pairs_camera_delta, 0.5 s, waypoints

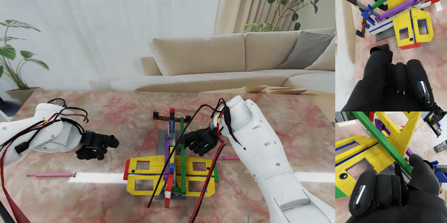R 52 128 666, -100 7 6, -10 -71 -69, 30, tips -2 -135 190, 8 -167 186, -26 -133 97, -14 -131 88, 7 -125 77. L -172 106 616, 88 1 48, -35 68 64, 6, tips -32 142 188, -29 141 178, -41 124 94, -31 126 85, -12 122 85. Camera 689, 1 -68 -73

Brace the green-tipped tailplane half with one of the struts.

R: position x=+48 y=-1 z=-4 rotation rx=-0.8 ry=-0.1 rz=+0.1 grip=+4 ring ring_x=+0 ring_y=+0 ring_z=+0 | L: position x=-112 y=+49 z=-6 rotation rx=+19.0 ry=-7.6 rz=+22.8 grip=+18 thumb thumb_x=-7 thumb_y=-6 thumb_z=+3 index index_x=-3 index_y=+8 index_z=+5 ring ring_x=+0 ring_y=+0 ring_z=+0 little little_x=+0 little_y=+0 little_z=+0
